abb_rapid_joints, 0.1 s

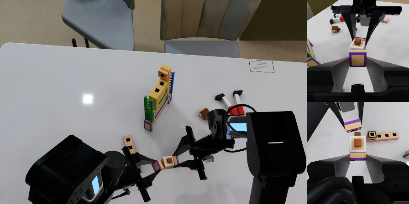R joints 4 122 62 -34 -44 79, 307 -101 131, -12 72 -68, 99 17 1, 31. L joints -34 122 28 63 27 -158, 284 -35 151, 38 -77 -50, -92 -39 -10, 31. Camera 6 -11 1023, 50 -2 -86, -4 -100 1
T_ROB_R: MoveAbsJ [3.9,122.1,62.1,-33.6,-43.8,79.2], vmax, fine, tool0;
T_ROB_R: g_MoveTo 30.7;
T_ROB_L: MoveAbsJ [-34.0,121.6,28.4,63.2,26.5,-157.7], vmax, fine, tool0;
T_ROB_L: g_MoveTo 30.8;

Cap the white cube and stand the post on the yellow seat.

T_ROB_R: MoveAbsJ [3.9,122.1,62.1,-33.6,-43.7,79.2], vmax, fine, tool0;
T_ROB_R: g_MoveTo 0.0;
T_ROB_L: MoveAbsJ [-34.5,123.0,29.8,63.4,25.6,-158.0], vmax, fine, tool0;
T_ROB_L: g_MoveTo 0.0;
